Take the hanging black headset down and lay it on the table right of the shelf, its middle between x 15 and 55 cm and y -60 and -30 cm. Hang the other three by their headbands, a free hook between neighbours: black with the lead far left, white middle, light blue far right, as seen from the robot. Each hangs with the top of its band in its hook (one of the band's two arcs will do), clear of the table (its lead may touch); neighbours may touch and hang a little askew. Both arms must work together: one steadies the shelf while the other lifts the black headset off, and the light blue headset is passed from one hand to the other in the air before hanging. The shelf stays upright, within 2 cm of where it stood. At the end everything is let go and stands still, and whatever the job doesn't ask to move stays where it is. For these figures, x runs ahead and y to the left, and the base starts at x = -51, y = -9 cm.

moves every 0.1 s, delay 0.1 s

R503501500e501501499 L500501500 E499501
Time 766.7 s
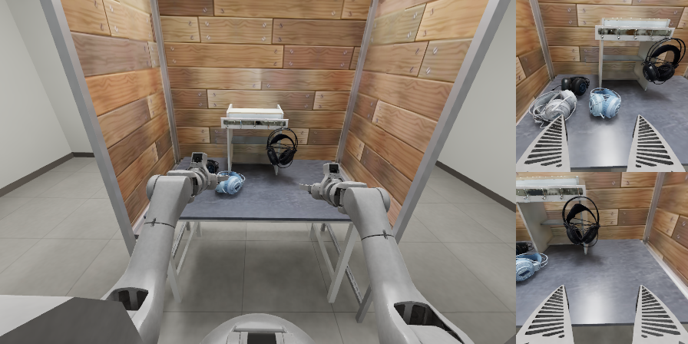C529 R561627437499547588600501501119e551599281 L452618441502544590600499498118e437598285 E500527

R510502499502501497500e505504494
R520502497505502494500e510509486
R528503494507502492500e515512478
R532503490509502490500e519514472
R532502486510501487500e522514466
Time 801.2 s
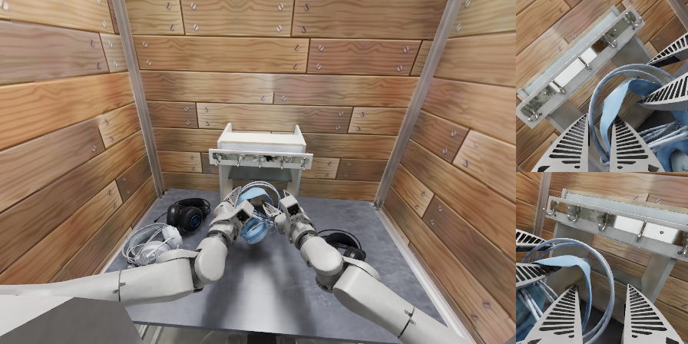C529 R518615409472512595590469531079e587598255 L490610408520505598570569482038e402570288 E500527

R498498501500499500460
R498499500500499500460
R500499501500500500460
R500499501500500500460
R500499501500500500460
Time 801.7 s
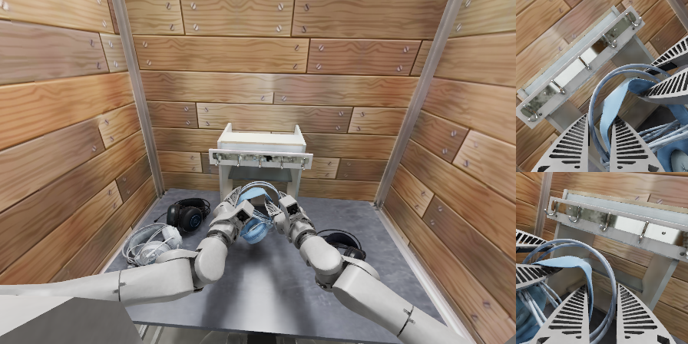C529 R517615409471512595590469531048e587598255 L490609408520505598570569482038e402570288 E500527

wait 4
L500501500500500500522
L500500501500500500522
L500500501500500500520
L500500500500500500505
L498500492
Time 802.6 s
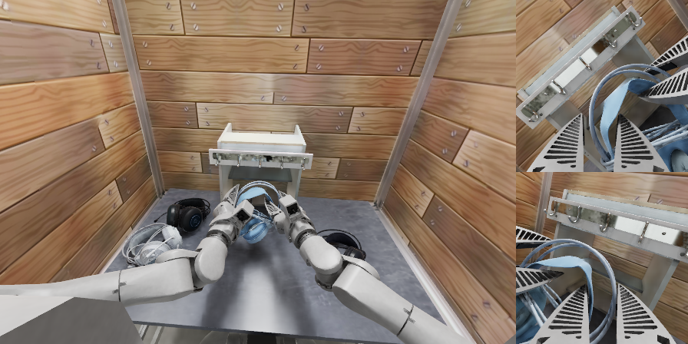C529 R517614410471512595590469531048e587598255 L490609408520505598570569482058e401570288 E500527

L496499483
L495500472e489503479
L493501465e488504474
L494506463
L486507467493500502515
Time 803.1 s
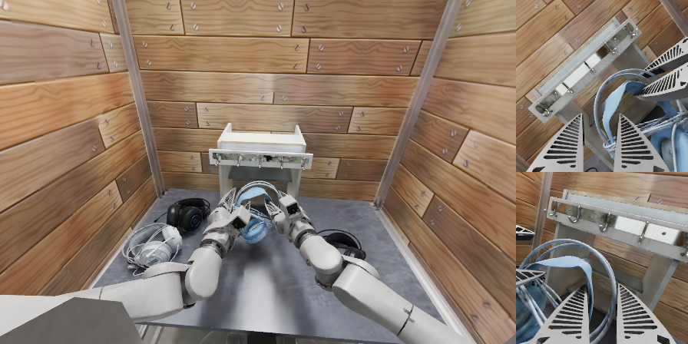C529 R517614410471512595590469531048e587598255 L488608395520505598571569482058e396569280 E500527

L478507471488500503515
L480506477489500503509e480479482
R505497498500499499490 L476509487487499503500e483479486
R511495496500499498490 L470519490481497503500
R518494493499498496490 L466516497482495503500
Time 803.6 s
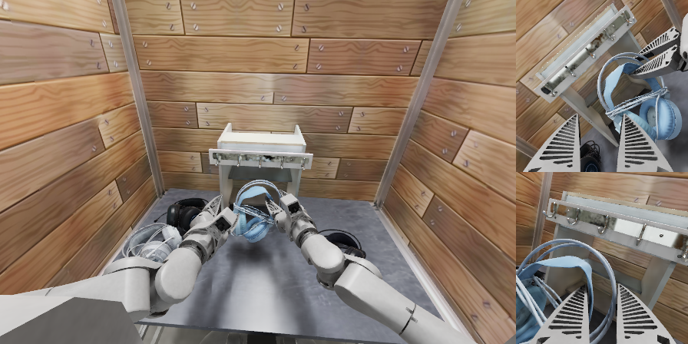C529 R519613410471512595590468531048e589597255 L477610388518525595569566470072e388561274 E500527

R522494491499498496490 L466513502484495503500
R517496493499498496490 L476508504490496502500
R518496493499497496490 L476507506491495502500
R526491493499497495490 L470511507488493501500
R525492494500498495490 L471507509490494500500e501500502
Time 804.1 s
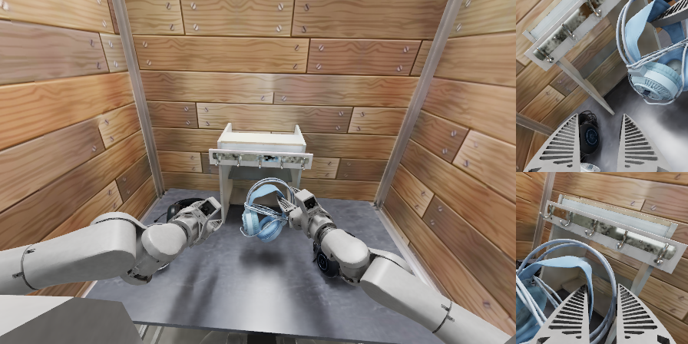C529 R529607407469514594587464534048e599593253 L463617388508548587570559461072e385552275 E500527

R523494494500497494490 L471508508490493499500e501502502
R525492495500496494490 L469518502487492499500
R524489495501496494490 L469511506490492499500
R523491495502496493490 L468507507492492498500
R524491496503496492490 L466508505491491498500
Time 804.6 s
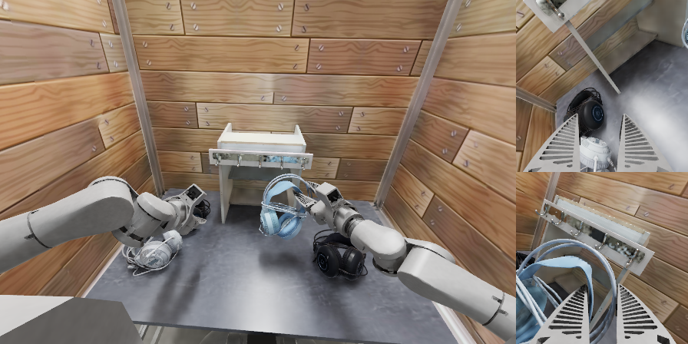C529 R542601406466516593581455538048e611584250 L447622392499563578576551460072e385551277 E500527

R524492496503496492490 L467509504491491498500e499487510
R522495496503496492490 L466507503492490497500e498483509
R521496496503496492490 L461502505493489497500
R520496497504496491490 L462503504493490497500
R518497497504497491490 L463506501493490497500
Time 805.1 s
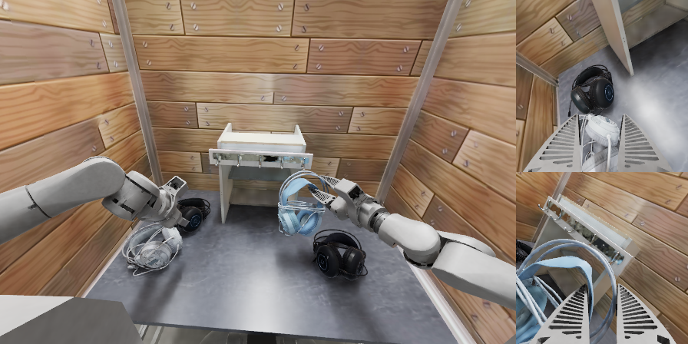C529 R555595405462515591570440539048e621573247 L428627393489575565586540467072e384545280 E500527

R517498497504497491490e506491493 L464507499493489496500e498484505
R516497498504497491490e504494493 L463507498493489497500e497482505
R514501497503497492490 L460502502495488497500
R512501497503497492490 L461504500496488496500
R512499498503497492490 L463508496495489496500
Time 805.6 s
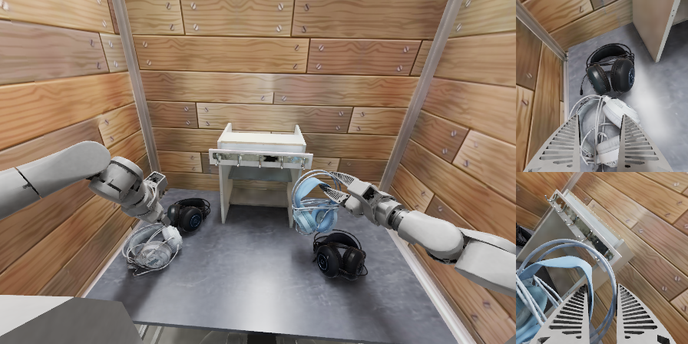C529 R563592404461514591560429537048e624569245 L412631393483583554592532479072e384541281 E500527

R507501498501498494490e497505494 L477505497497493497500
R504502498501499496490e494510494 L478506497497494497500e499489502
R506504498501499497490 L473511495496492496500e499488503
R507502498501499496490 L464508498496489496500
R504501498501499497490 L476505499497492497500
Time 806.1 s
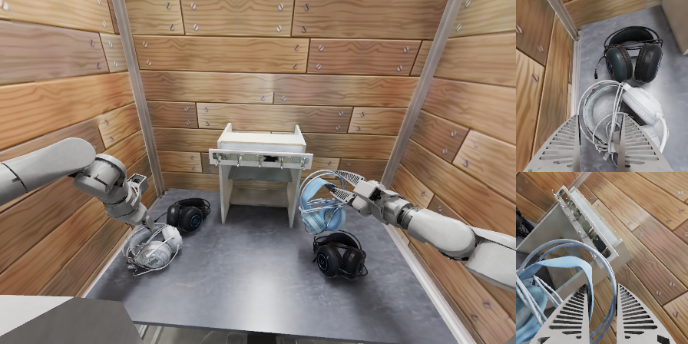C529 R567590404460514591552422535048e624568244 L395636391480588544597525493072e383537282 E500527

R502502498500499497490e496507496 L483510499497495497500
R502501499e494509497 L485515498497495496500
R503503499500500499490 L482514499497495497500
R502504499 L486512499497496498500
R502502500500499498490 L490509500498497499500
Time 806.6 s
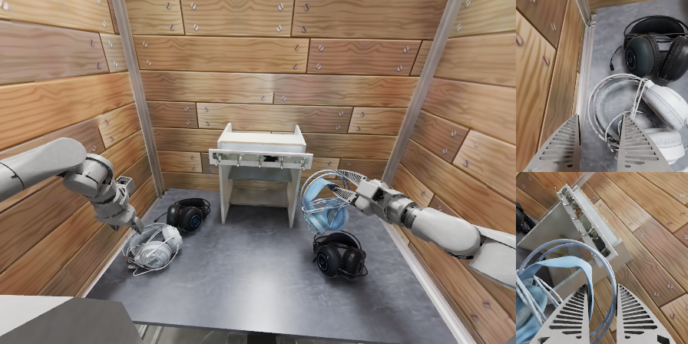C529 R568590404459514590550421535048e623570243 L387641390481590539598521500072e384537284 E500527

L494506500e501493505
Re497505498 L496505499499499499500e500492504
Re496507498 L494498505
L494501503500498499500
L495505501499498499500
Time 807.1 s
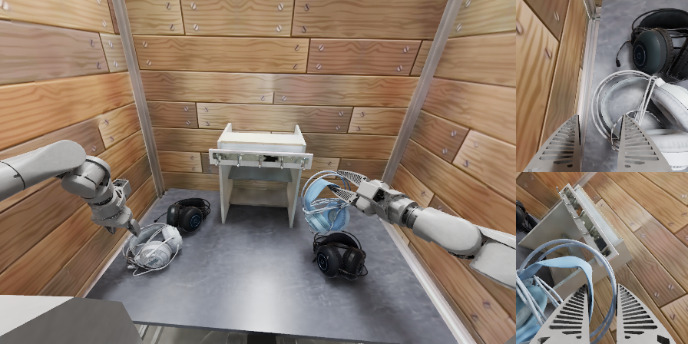C529 R568590404459515590549420536048e623571243 L383644390481591536598520503072e385536286 E500527

L496505501
L497505500499499499500
L497504499
L499502499
Le500495502
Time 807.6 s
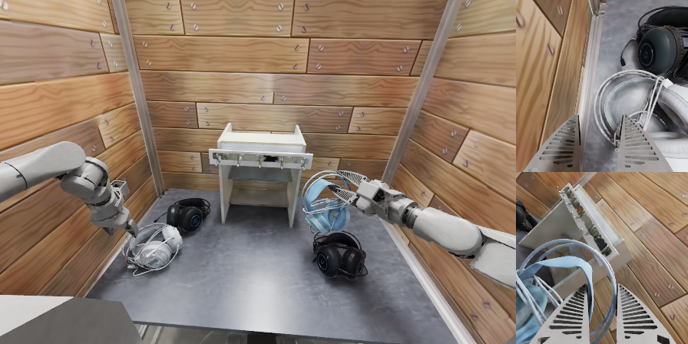C529 R568590404459515590549420536048e623571243 L381646391481592535598519505072e385537287 E500527

Le500495502
L501496504
L502498503
L502501499
hold
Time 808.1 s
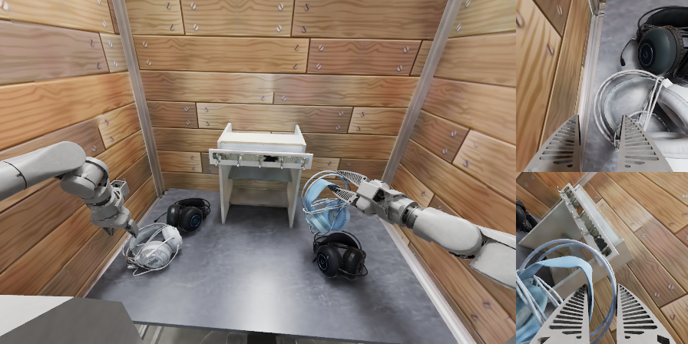C529 R568590404459515590549420536048e623571243 L381646391481592535598519504072e385536288 E500527

hold
hold
hold
hold
L499507505
L498514508
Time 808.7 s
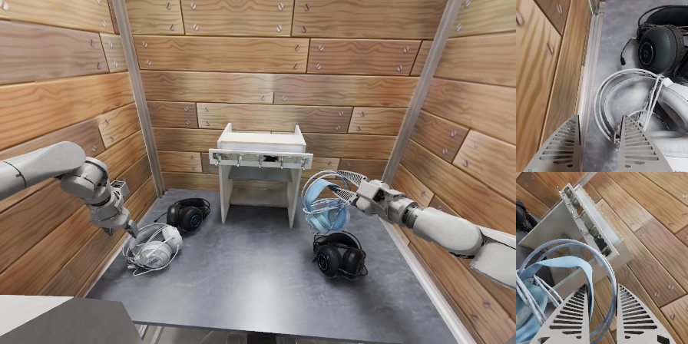C529 R568590404459515590549420536048e623571243 L381647391481592535598519504072e386536289 E500527

L497522513500500499500
L497526515
L499517511
L500515509
L497517508
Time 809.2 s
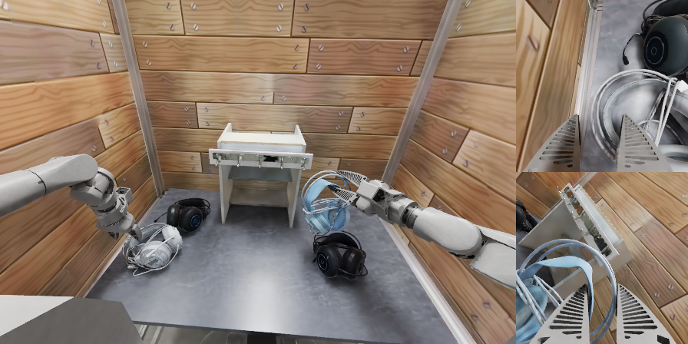C529 R568590404459515590549420536048e623571243 L380656395482592534598518504072e390540294 E500527

L498516507
L498513506
L498511505
L498509504
L499505503
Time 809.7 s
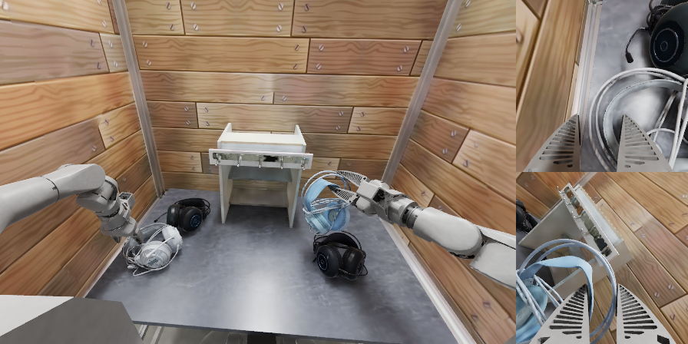C529 R568590404459515590549420536048e623571243 L379663398482592534598518504072e393542298 E500527

L498505503
L498506503
L498506503
L498506503
L498505502
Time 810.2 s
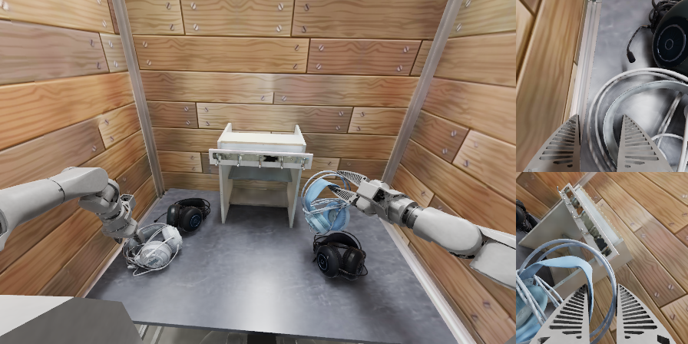C529 R568590404459515590549420536048e623571243 L378666399482592535598518504072e395543300 E500527

L499503501500501500460
L499501501500501500460
L499500500500500500460
L498500500500500500460
L498500500500500500460
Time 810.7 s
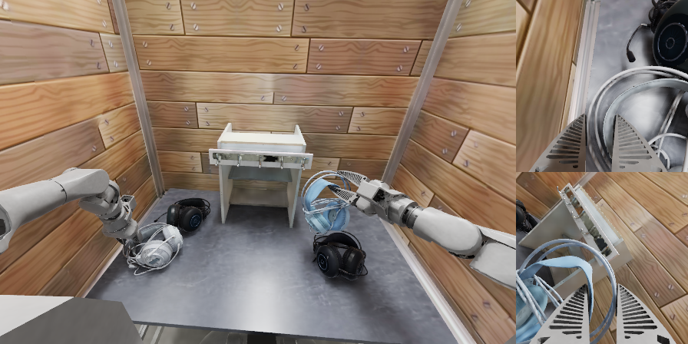C529 R568590404459515590549420536048e623571243 L378667400483592535598517503048e395543301 E500527

L499500500500500500460
hold
hold
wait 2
L499491500
L500481500
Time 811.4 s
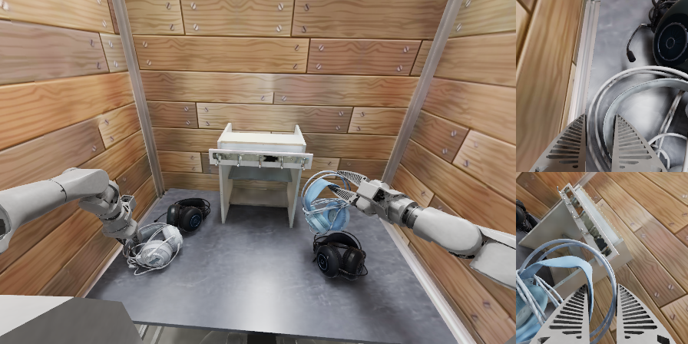C529 R568590404459515590549420536048e623571243 L378667400482592535598518503048e395543300 E500527

L508467502504500500490
L515459504509501501490
L526460503513503504490
L534464504515505506490
L543471505516507507490
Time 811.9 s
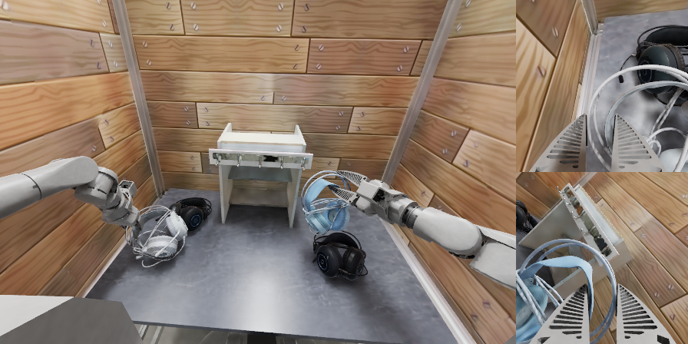C529 R568590404459515590549420536047e623571243 L385647404479585549598521505046e387540289 E500527

L547476506515508508490
L546483505513509506490
L539485505512508505490
L532487503510507504490
L535488502510507504490
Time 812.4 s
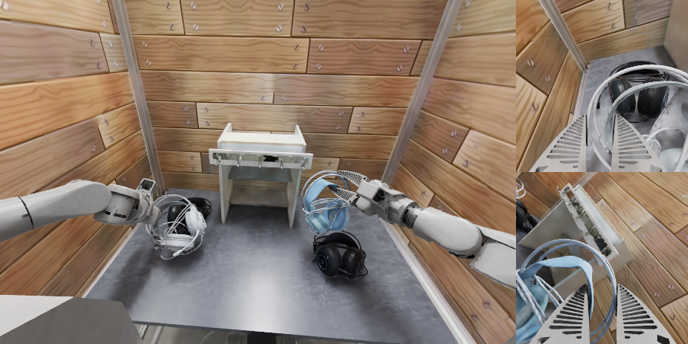C529 R568590404459515590549420536047e623571243 L404635407478566571595532499046e383541280 E500527

L535487502511508504490e500516490
L534490501509508503490e501516490
L535497496508508502490
L537491497510509503490
L533489498509508502490
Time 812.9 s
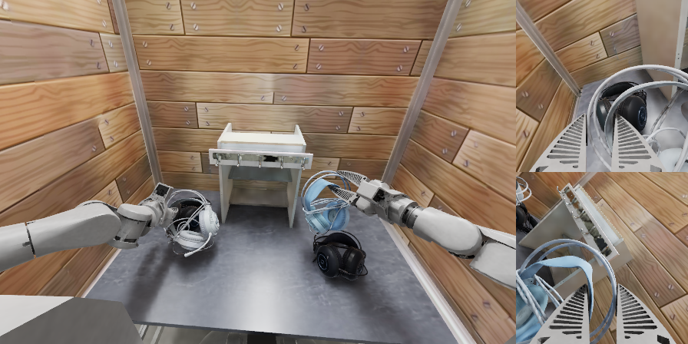C529 R568590404459515590549420536047e623571243 L421626409486548587591541493046e383547276 E500527

L531489498509508502490
L533485499511509503490e502515493
L531489497509508503490e503516492
L532493494508508502490
L535488495509509503490
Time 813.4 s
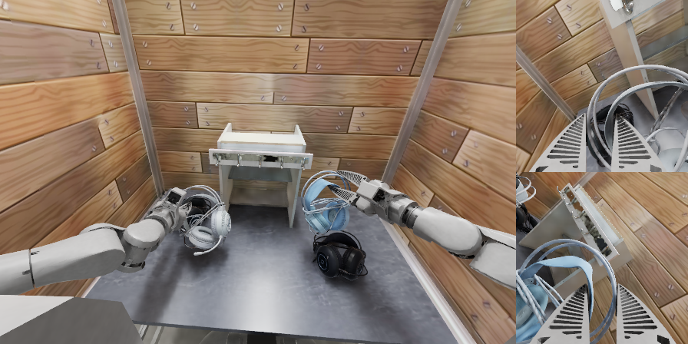C529 R568590404459515590549420536047e623571243 L435619409496531595586549488046e384552273 E500527

L532488496509508502490
L531486496509508503490
L533485496510509504490
L530487497509508503490
L529487497508507503490
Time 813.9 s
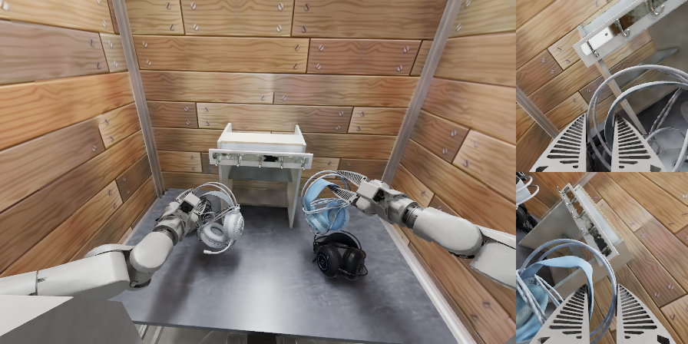C529 R568590404459515590549420536047e623571243 L450612407508515599581557485046e386556273 E500527

L532484496509507505490
L531483497510507504490e507515499
L530482499510506504490e509517500
L532485497510505505490
L532486497510505505490
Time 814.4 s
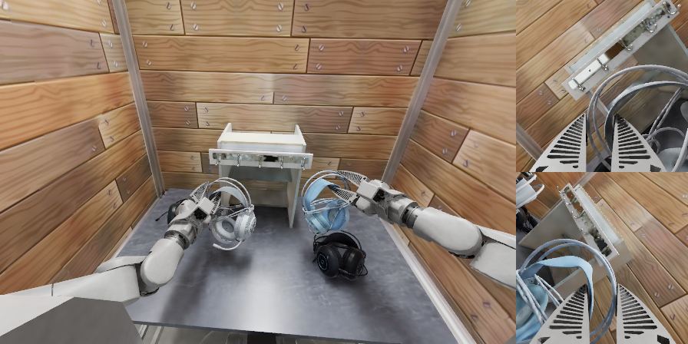C529 R568590404459515590549420536047e623571243 L465604405519499598573567486046e389563273 E500527

L530483500510503505490
L532480501511502505490
L532481502511501506490
L520488502507500503490
L516490505506498502490
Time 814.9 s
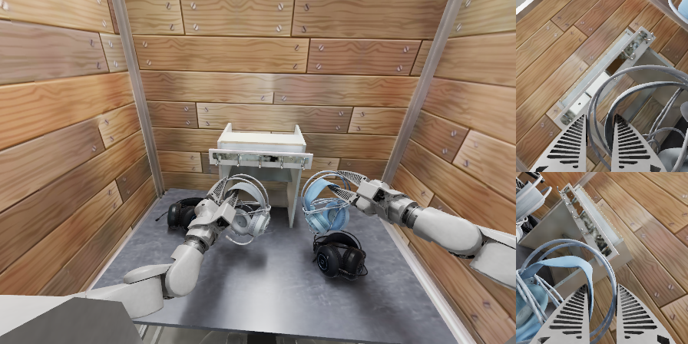C529 R568590404459515590549420536047e623571243 L481597404525484595565576495046e396571277 E500527

L517491506507498503490
L518491506506498503490e519519504
L513491505505498502490e517517501
L511496503504498501490
L508499502503498501490
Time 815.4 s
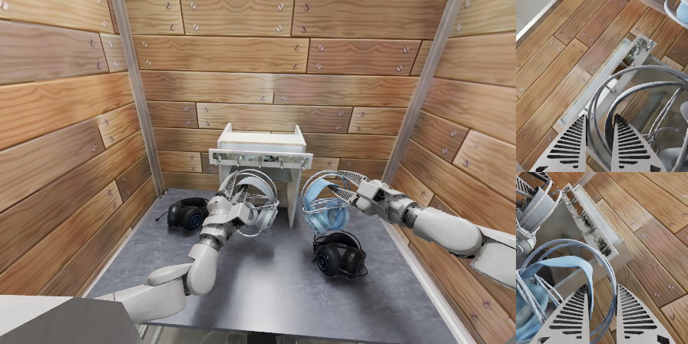C529 R568590404459515590549420536047e623571243 L488592406524475594561579505046e403578280 E500527

L506497502
L506496503502499501490
L506496503503498501490
L505496503503498501490e512511498
L506496503503499501490e512511497
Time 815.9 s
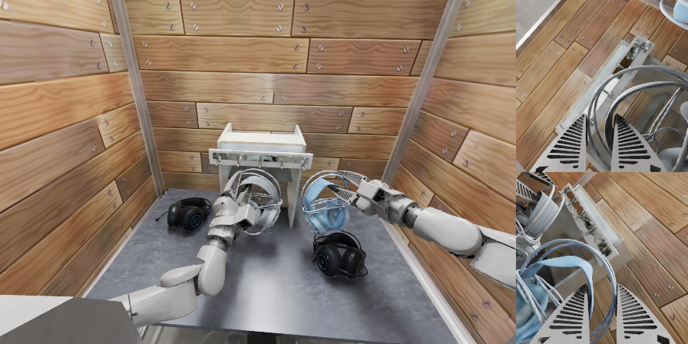C529 R568590404459515590549420536047e623571243 L492591408522471593559580511046e408581281 E500527

L505500501
L503501500
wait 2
L500498500
L500498500
hold
L500500503500498499490
L500501505499496500490
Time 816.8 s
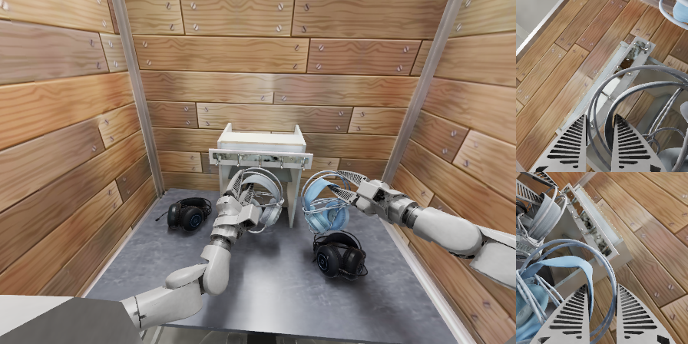C529 R568590404459515590549420536047e623571243 L493591408521470593559580512046e411584280 E500527

L499501505499497500490
L500500505499497500490
L500500507499495500490e514510498
L499501508499494500490e517512498
L500505506498495499490
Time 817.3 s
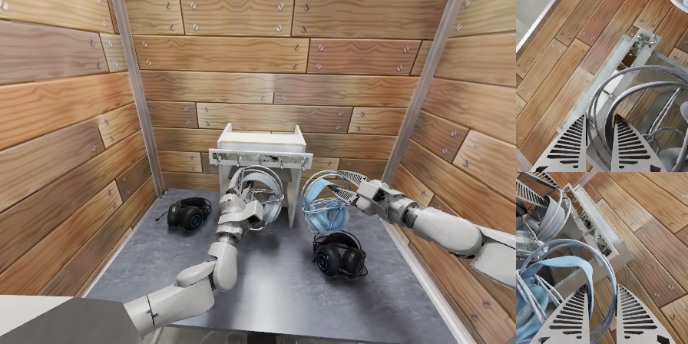C529 R568590404459515590549420536047e623571243 L493591411514471595558580516046e416586281 E500527

L500504506498495499490
L499501507499495500490
L499499508500496500490
L500500507
L500500506e509504499
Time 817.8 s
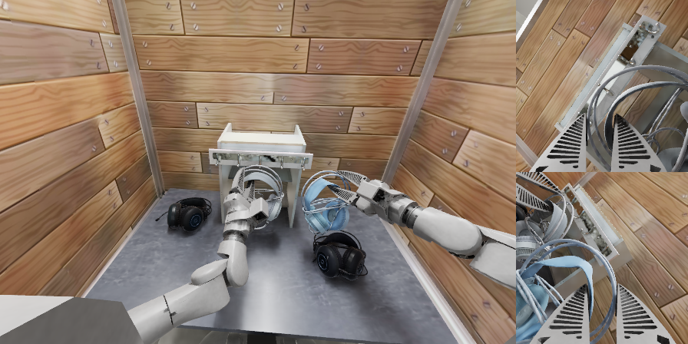C529 R568590404459515590549420536047e623571243 L493592414508473596557580518046e421589281 E500527

L500499507500499500490e508504499
L502502506
L502502506
L500500508
L501500508
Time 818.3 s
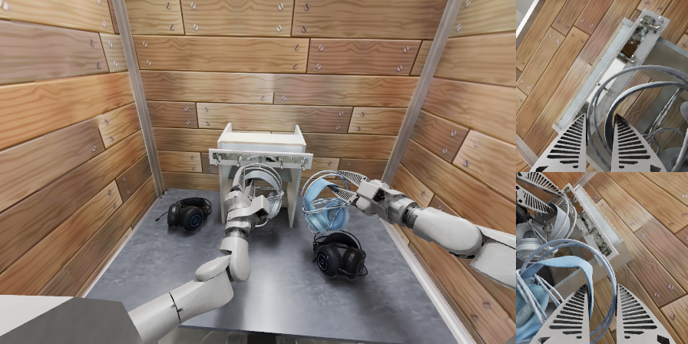C529 R568590404459515590549420536047e623571243 L493592417507473596557580519046e424590282 E500527

L501500508
L500500508
L500501508
L500503506
L500505504e506503498
